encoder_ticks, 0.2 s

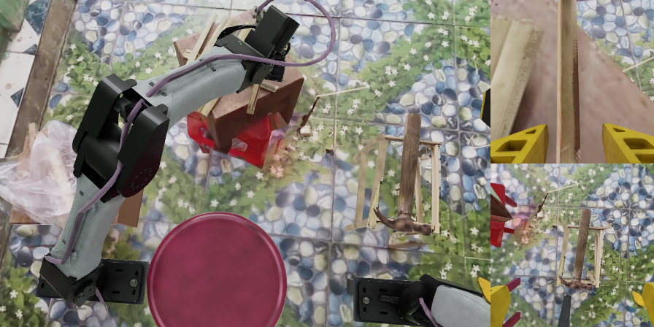R joints -12 78 97 -84 -6 -12, 274 -351 676, 45 1 -90, 3 -100 0, 94. L joints -37 139 108 -26 -15 -23, 499 -5 393, 58 -10 -81, -15 -99 1, 37. Camera 66 -5 1090, 26 4 -97, 7 -100 -2
1910,2931,3157,1092,1980,1908,94,1631,3635,3280,1754,1873,1781,37

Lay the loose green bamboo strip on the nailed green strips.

1910,2931,3157,1092,1980,1908,94,1631,3636,3284,1748,1874,1782,36
